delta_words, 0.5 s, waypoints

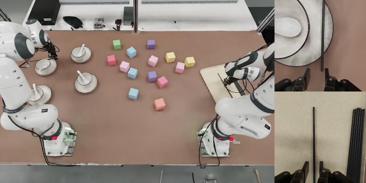R 719 1078 617, 1 100 0, 97 -1 26, 23. L -690 1057 867, 0 100 -1, -16 1 99, 30. Camera 1119, 0 89 45, 100 0 0

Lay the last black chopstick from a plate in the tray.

R up 31 near 4 tipleft 1 open 1 L right 1 down 28 away 10 tipaway 1 open 1
